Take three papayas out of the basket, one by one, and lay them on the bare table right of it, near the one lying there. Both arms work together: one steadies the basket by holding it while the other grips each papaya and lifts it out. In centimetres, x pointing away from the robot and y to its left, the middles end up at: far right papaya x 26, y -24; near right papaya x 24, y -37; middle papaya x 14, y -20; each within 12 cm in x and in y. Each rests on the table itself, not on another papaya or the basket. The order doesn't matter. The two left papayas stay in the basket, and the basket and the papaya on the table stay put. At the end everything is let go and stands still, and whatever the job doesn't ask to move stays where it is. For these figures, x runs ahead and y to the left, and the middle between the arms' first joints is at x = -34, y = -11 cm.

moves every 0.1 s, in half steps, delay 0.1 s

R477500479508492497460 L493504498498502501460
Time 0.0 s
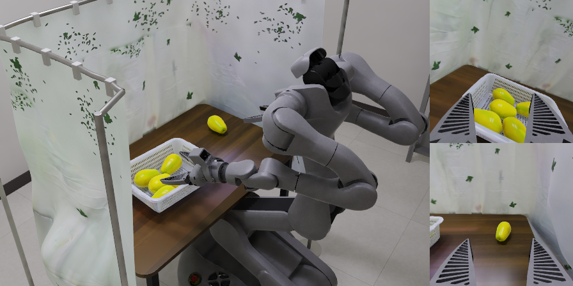C534 R539769698426539555560501580119e656722587 L460763597424533556547469582119e600726510

R457500457516484495460 L488508494497504500460
R459500461515484497474 L489508498499504498477e469512464
R459500461514484495500 L487506499497504500500e460510452
R448496456515482494500 L486508498496506501500
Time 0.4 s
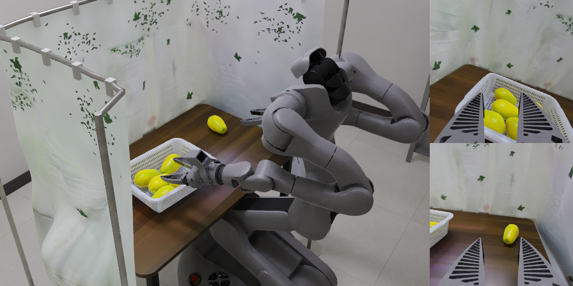C534 R531769691422537551552491585074e660723591 L457764595425534557549471582075e596728507

R442494451517480493500 L485510496496506501500
R464498471511488495500 L490506500e473504470
R464496474511488495500 L489506498500504500500e466502463
R450494462514484492500 L482510493496506501500
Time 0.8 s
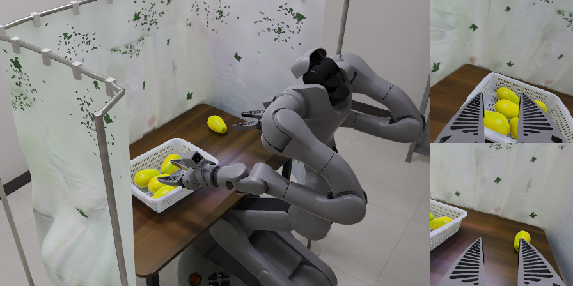C534 R522769683419536546542481589074e662727597 L455766594427535559552472581075e590730502

R439490458517480493500 L479512491496506501500
R462490478510488497500 L487508499
R461490477509486496500 L486508498497504500500
R447494464513482491500 L481512494494506499500e465510479
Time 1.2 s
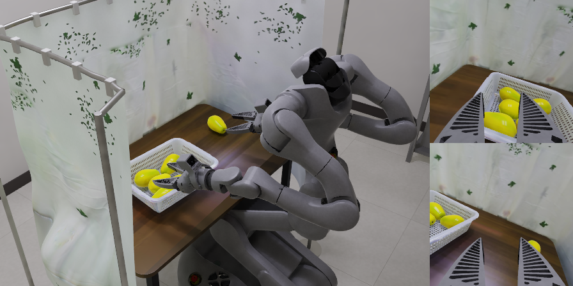C534 R513768676416537540531472591074e661735605 L451768592429537559554475580075e585732498

R437490461516480491500e466566552 L478514494494508499500e458510476
R435490465516478491500e454570556 L477516492496508501500
R435492468516478491500 L475516493496508501500
R437492471516480491500 L477514492494508499500
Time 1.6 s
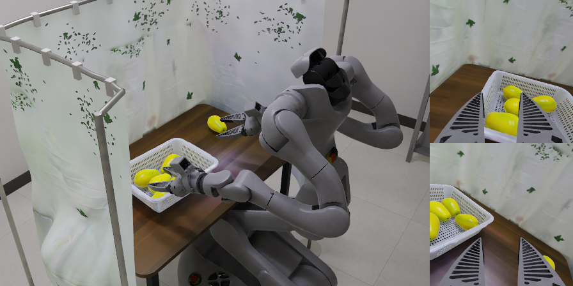C534 R502768667414540531516462591074e654746614 L447770590431539561558478579075e578734495

R436496473516478491500 L479514495494508499500
R432500475515478489500 L478518496494508499500
R437500479515480489500 L479518495494508499500
R437500484516480491500e411542558 L479518495496508501500
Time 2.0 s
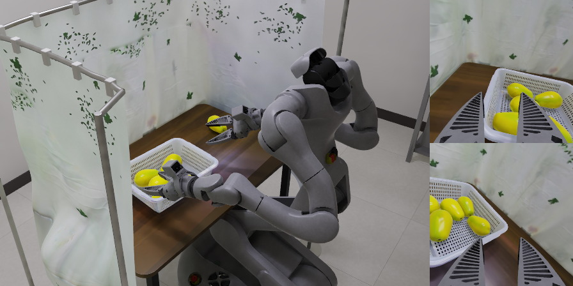C534 R489769658413545520496453588074e638759631 L442774588435542563562481576075e570736492

R434504481515478489500e408534547 L479522495494508499500
R438506476512480489500 L478520494493508500500
R437508481513482491500 L480522497494508502500
R438512483513480491500e416514531 L479524495494508502500
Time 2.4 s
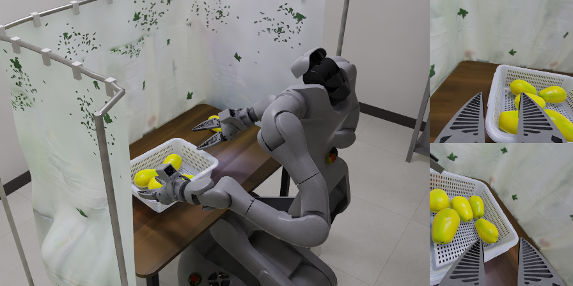C534 R477773652415552510478447582074e622765641 L438779587439545565566484573075e563737490

R443512487512482489500e426508514 L480520497496506501500
R463504490508490494500 L487510499
R470504490506492495500 L490508503
R473512487505490494500 L491510504498502501500
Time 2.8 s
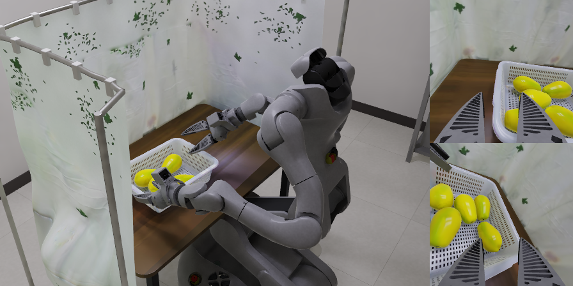C534 R469776649418557506467444576074e610766645 L436782587441546566568485572075e559737488

R471508491506490495500e467500499 L491510501
R476506490506492495500e474500492 L493508500
R481506494505494496500 L494506502500502500500
R484504495503494498500 L494506502
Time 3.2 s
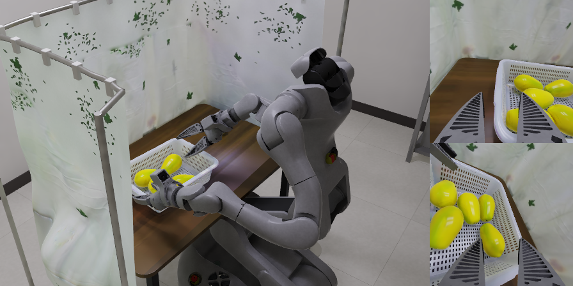C534 R465778648420560504461443572074e605767646 L435784588442547566569486571075e558737488

R487504492 L496504501
R490504493502496499500 L496504501
R490504490503496498500 L496504501
R490504490 L496502501498502501500
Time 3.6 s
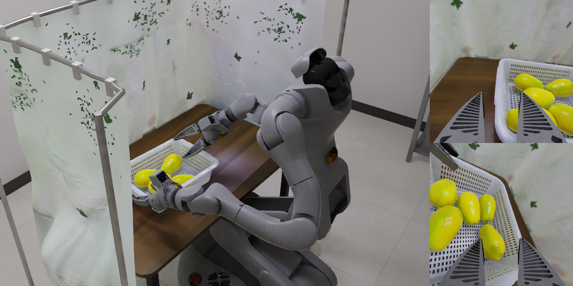C534 R463780647421561502458442570074e602766647 L434785588442547567569485571075e557737488

R488502497502496499500 L496502501
R493502500
R496498501
hold
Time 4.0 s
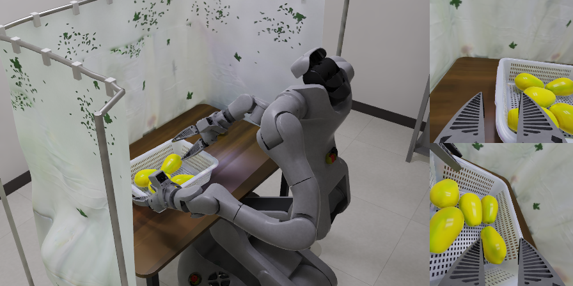C534 R462780646421561502457442569074e601766647 L434786588442547567570486570075e556737488

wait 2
R493520500504496492500 L497500500500500500494
R486540501508490484500 L497500500500500500494
R477546502510488483500 L499500498500500500488
R472542503508488484500 L499502498499500498488
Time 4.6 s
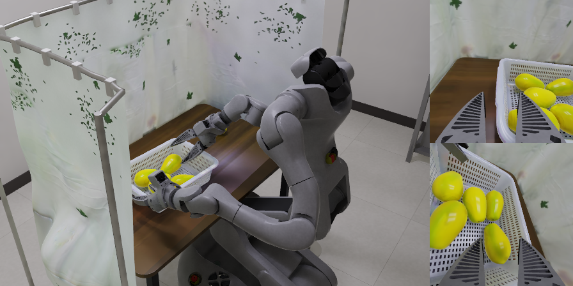C534 R460787647427568500448444564074e595765651 L434785588442547567570486570064e555738488

R477536499508490487500e457486536 L499502498499500498488
R479526498505494494500e470488530 L499500498500500500488
R480520510504498495500 L500500500500498500488
R486520505 L502500499500498500488
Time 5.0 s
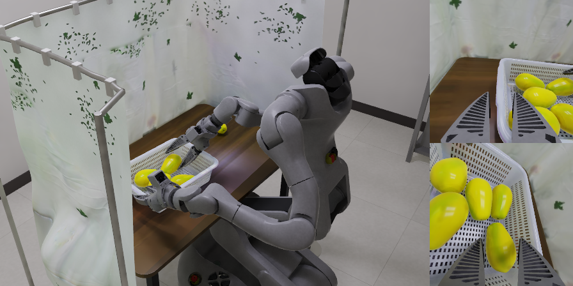C534 R456794646432573499441446559074e589763655 L433785587442547566570487571044e555738488

R489516498 L503500500500500500488
R489512495502498499500 L503500500500500500488
R492512496e488492521 L501500502500500500488
R492508496e489492525 L501500502500500500488
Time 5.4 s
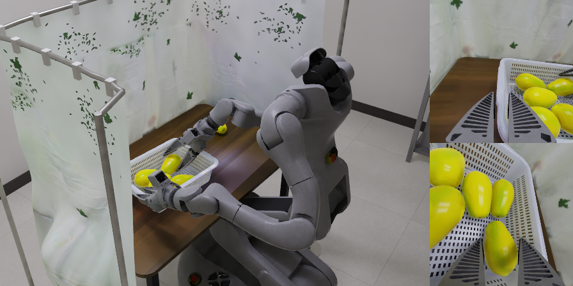C534 R454797645433574498439446558074e587763656 L434786587442547566570487571023e555738488

R493506510502500499500 L500500500500500500488
R495508504 L500500500500500500490
R496510501 L500500500500500500492
R496506498 L500500500500500500495
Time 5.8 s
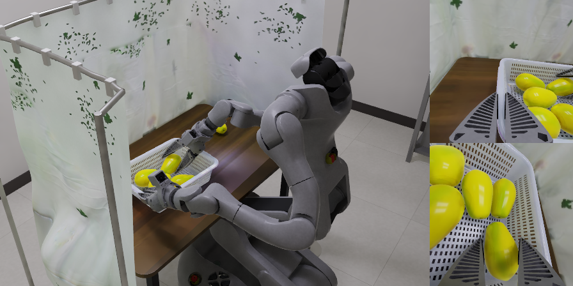C534 R453799646434575499439446558074e586762659 L434786588442547566570487571014e555738488

R498502497e491496509 L500500500500500500495
Re493496510 L500500500500500500504
R498498504
hold
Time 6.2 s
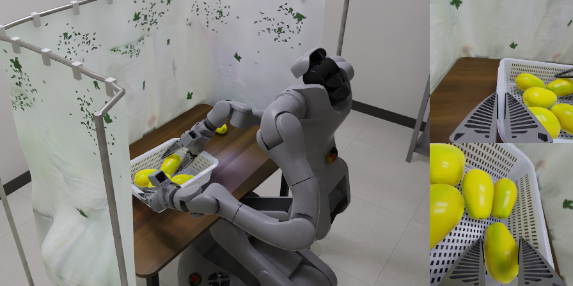C534 R452799646434575499439446558074e585761660 L434786588442547566570487571014e555738488

hold
hold
R502500499502500499494
R500500500502500499494
R500498503500500500488
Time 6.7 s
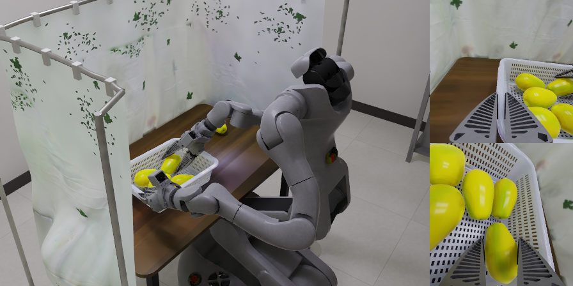C534 R452799646434575499438446558067e585761660 L434786588442547566570487571014e555738488

R500500500500500500488
R500502500500500500488
R500502500500500500494
R500502500500500500494
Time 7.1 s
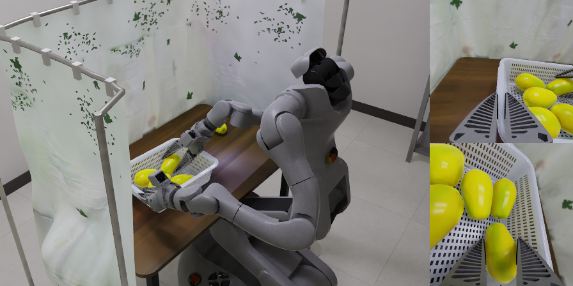C534 R452799646434575499438446558065e585761661 L434786588442547566570487571014e555738488

R510470503500500500494
R518436504498498501504
R513402521497498510500
R508390534497500512500
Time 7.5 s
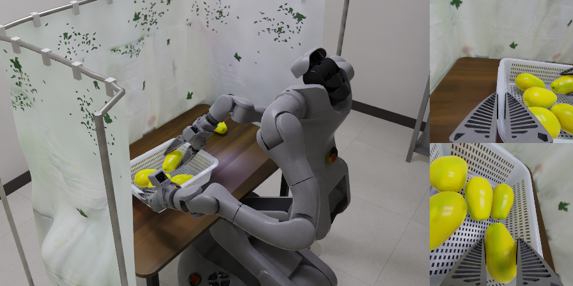C534 R455788647432573497439446558065e584759666 L434786588442547566570487571014e555738488

R501398556495502511500e496472562
R491406573495504511500e494468566
R485436585498506507500
R483470579497506502500
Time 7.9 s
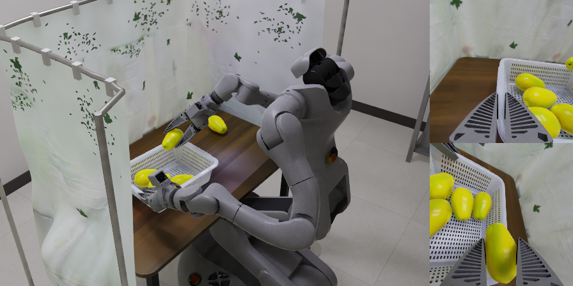C534 R455772657428569495443445561065e583755674 L434786588442547566570487571014e555738488

R483486572497506500500
R489492545e497476537
R489502545500506497500e495474541
R485510571502510496500
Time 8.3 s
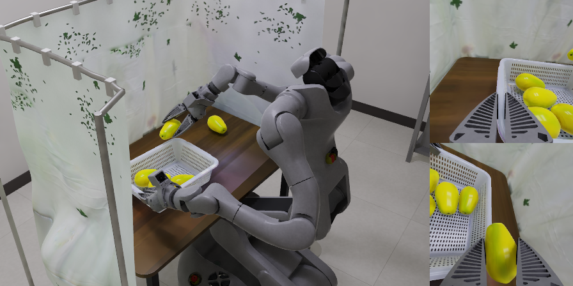C534 R452769669428569496445447564065e582752680 L434786588442547566570487571014e555738488

R482514577499512496500
R488508551499508496500
R489520540499506496500e491482521
R487534547500508493500e490480520
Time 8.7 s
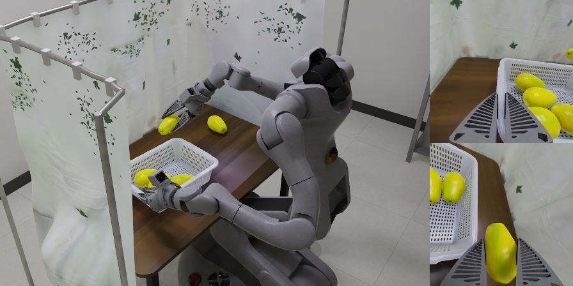C534 R449773681431572500447449568065e580748683 L434786588442547566570487571014e555738488

R488542565500512490500
R491526541500508493500
R493534527500506493500
R494550529499506491500
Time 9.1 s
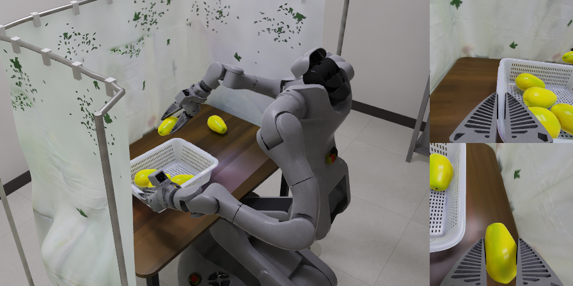C534 R448780690435576504449452571065e578746685 L434786588442547566570487571014e555738488

R494558532497506490500
R495540521499504491500e488490507
R495532511e494492505
R497530517500504497500
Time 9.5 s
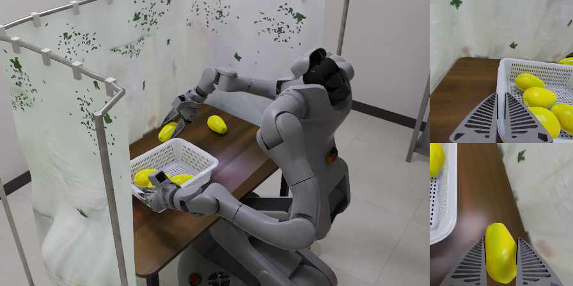C534 R447790695440580505448456574065e576746684 L434786588442547566570487571014e555738488

R501534512
R501532502499502496500
R502528499
R500520500
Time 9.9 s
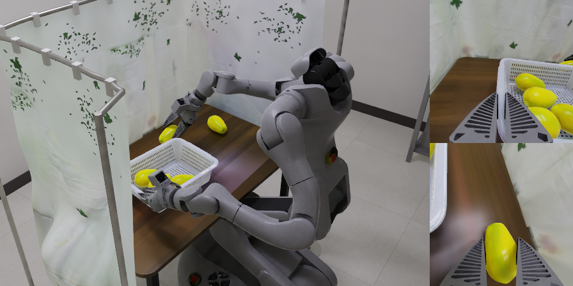C534 R447797698442581507449457575065e576746684 L434786588442547566570487571014e555738488

R500516500
R499516498
R499514498499500498500
R500512500
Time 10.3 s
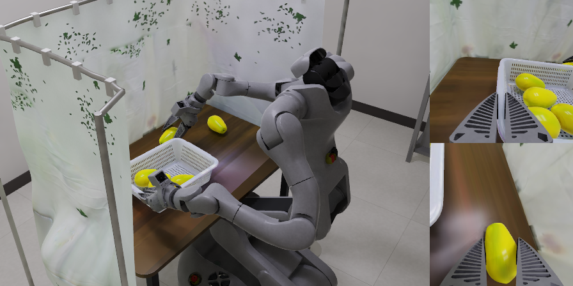C534 R447800698442581507449458575065e576747683 L434786588442547566570487571014e555738488

R499510498
R499508498499500498500
R500506497
R499502496
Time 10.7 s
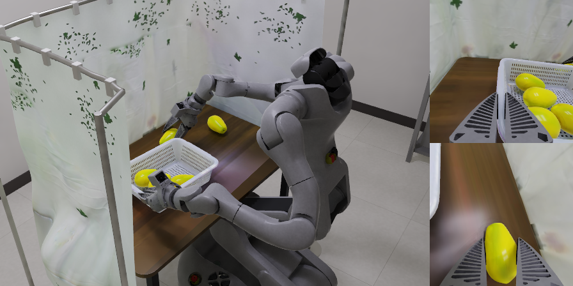C534 R447801699443582507449458575065e575747682 L434786588442547566570487571014e555738488

R499502496
R499502496
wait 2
R500500497500500500516
R500500497500500500516
R509474496498500501510
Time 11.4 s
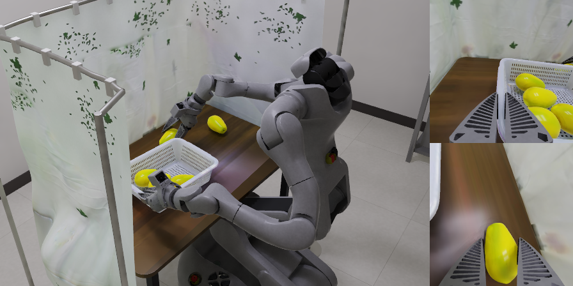C534 R447801698443582507449458575078e576747683 L434786588442547566570487571014e555738488

R521448495
R520418493494502509500
R513398488491504514500
R514406465486502515500
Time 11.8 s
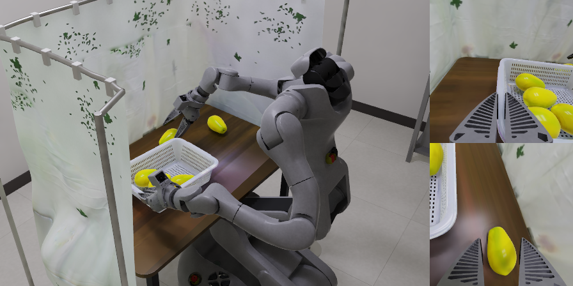C534 R450786694439579503451459577079e578746685 L434786588442547566570487571014e555738488

R512410452485502516500
R516444441483500515500
R522472435484498512500
R523488434484498509500e530524483
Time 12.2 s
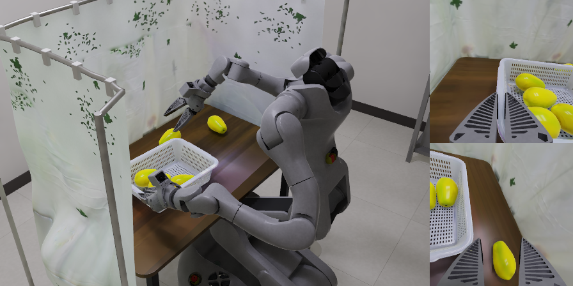C534 R453772683431572493454464581079e582748684 L434786588442547566570487571014e555738488

R525500435488498507500e530524480
R526512441488498504500
R527518436486498505500
R526520434487498502500
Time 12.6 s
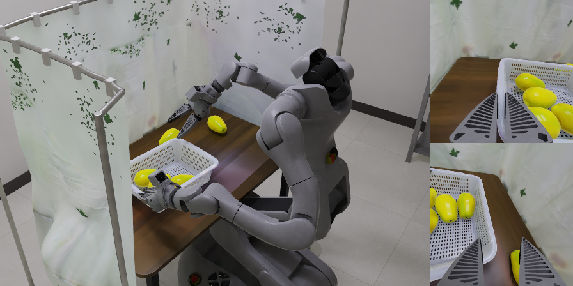C534 R457773669428568485454469583079e587753679 L434786588442547566570487571014e555738488

R527524431486498501500
R524524438486498501500
R526526437487498499500
R526524437487498499500
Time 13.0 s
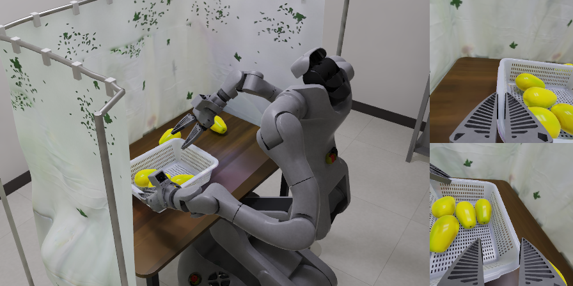C534 R462777657428566478452476584079e592758672 L434786588442547566570487571014e555738488

R525524435486500498500
R525524435485500496500
R525524435485498496500
R522524439486498495500
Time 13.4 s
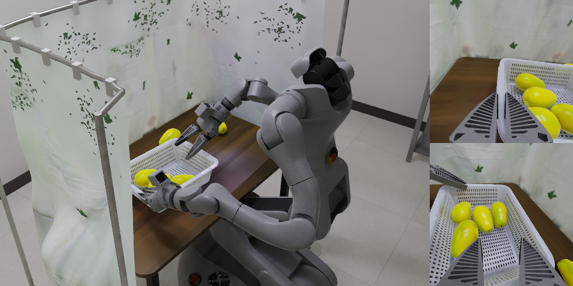C534 R466781644430565470450485586079e596762664 L434786588442547566570487571014e555738488

R515516459490500497500e512512462
R514510468493502498500e509510464
R512508469493500498500
R513508471493500498500
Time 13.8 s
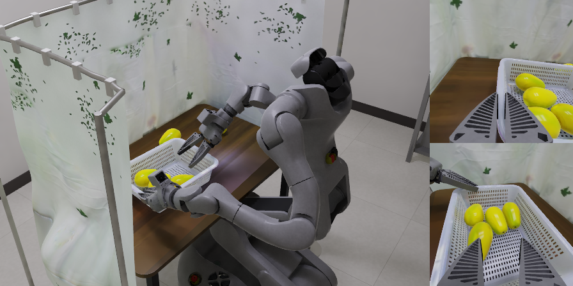C534 R469784635431564465449492586079e598764658 L434786588442547566570487571014e555738488

R512508479495502496500
R510508483495502496500
R505506489
R506506491497500500500
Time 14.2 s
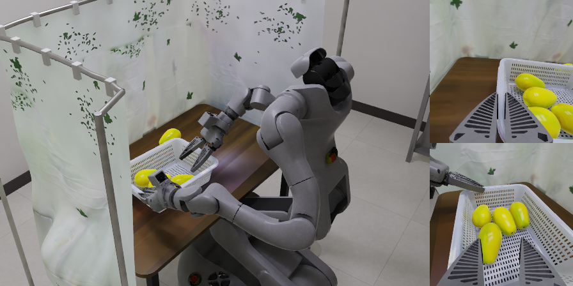C534 R471785630433564462449497586079e599765655 L434786588442547566570487571014e555738488

R505504494
R504502495
R504502495499502498500e500502483
R502502493e500504483
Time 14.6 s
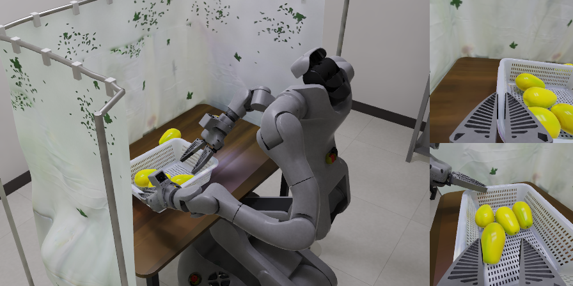C534 R472786628433564462449498586079e600765653 L434786588442547566570487571014e555738488

R504504492497502500500
R503504500
R499500506
R497498510
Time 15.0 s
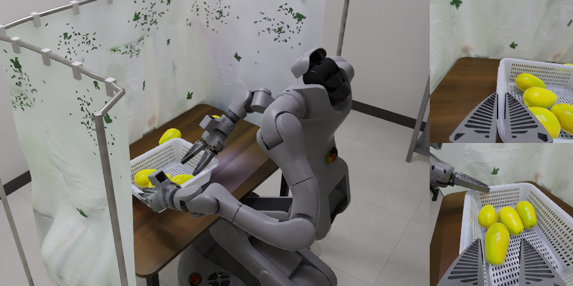C534 R473787626434564460448500586079e600766651 L434786588442547566570487571014e555738488

R497498510
R497498510
R499500506
R499500506
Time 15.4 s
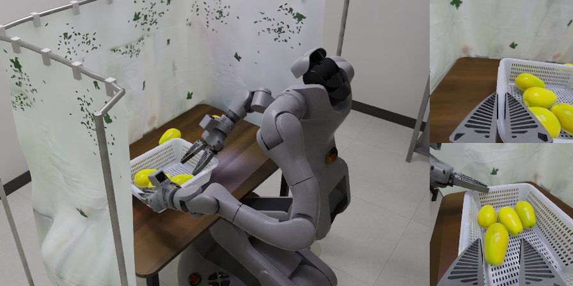C534 R472787626433564461449499586079e600766651 L434786588442547566570487571014e555738488

hold
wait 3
R490520490492494489500
R481538481486490478500
R482524489490494483500
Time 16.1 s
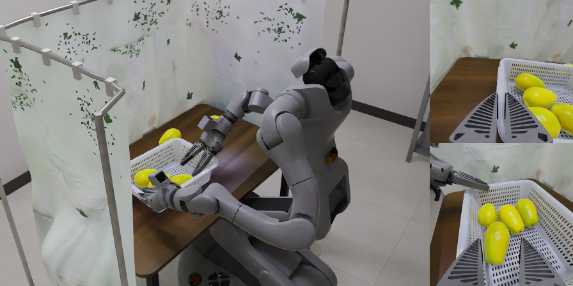C534 R471791625440566456447507584079e596765652 L434786588442547566570487571014e555738488

R483516487494496492500
R486522481495496494500
R486520478495496494500
R489514481495496496500
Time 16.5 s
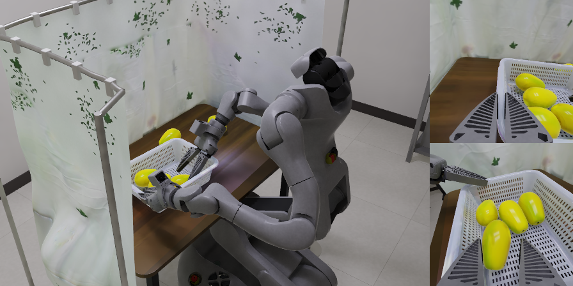C534 R468795624443568453446512583079e590764654 L434786588442547566570487571014e556738488

R490512483495496496500
R492510486e488496511
R495506486e491496511
R496510495500498497500
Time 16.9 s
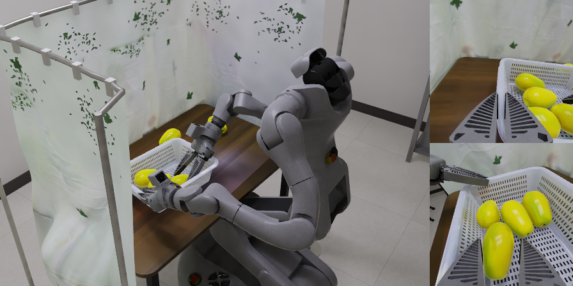C534 R466797621445568451445516582079e587763654 L434786588442547566570487571014e556738488

R497510492
R496508491498498497500
R496506488
R497504490
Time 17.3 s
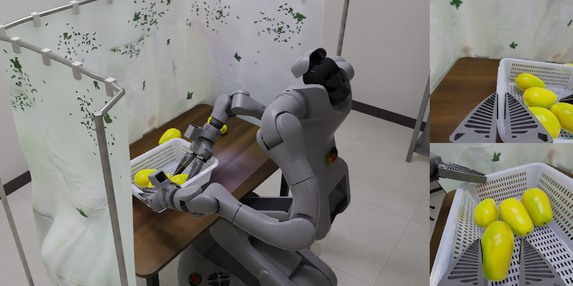C534 R465799621447569450445517582079e586763654 L434786588442547566570487571014e556738488

R501500492
R501500492
R501500492
R502500493
